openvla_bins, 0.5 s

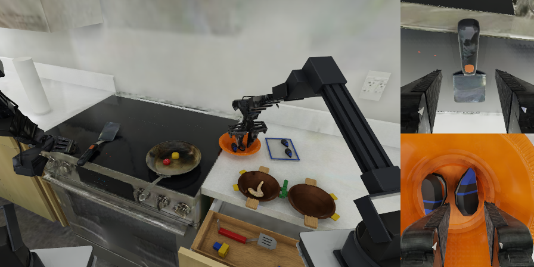R 176 50 970, -5 68 73, 98 -11 17, 33. L -458 61 841, 11 37 92, -98 -12 17, 53. Camera 596, 0 -84 -54

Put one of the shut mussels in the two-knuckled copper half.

172 102 119 134 114 126 128 128 128 128 128 128 128 211
